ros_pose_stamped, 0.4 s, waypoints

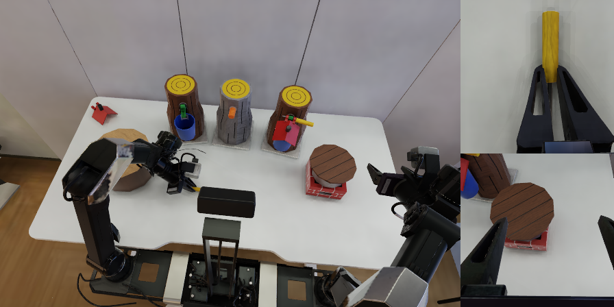R 232 -379 282, 88 8 -48, 5 -100 -7, 83. L 254 130 15, -1 -58 -81, -100 5 -2, 12. Camera -154 -17 865, 55 4 -83, 10 -99 3
right_pose: {position: {x: 0.2319, y: -0.3794, z: 0.2822}, orientation: {x: -0.859, y: -0.005, z: -0.509, w: 0.041}}
right_gripper: {position: 0.0833}
left_pose: {position: {x: 0.2544, y: 0.1304, z: 0.0150}, orientation: {x: 0.652, y: -0.694, z: 0.218, w: 0.215}}
left_gripper: {position: 0.0119}

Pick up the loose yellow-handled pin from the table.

right_pose: {position: {x: 0.2314, y: -0.3771, z: 0.2809}, orientation: {x: -0.859, y: -0.008, z: -0.511, w: 0.042}}
right_gripper: {position: 0.0839}
left_pose: {position: {x: 0.2543, y: 0.1301, z: 0.0610}, orientation: {x: 0.652, y: -0.694, z: 0.219, w: 0.214}}
left_gripper: {position: 0.0000}
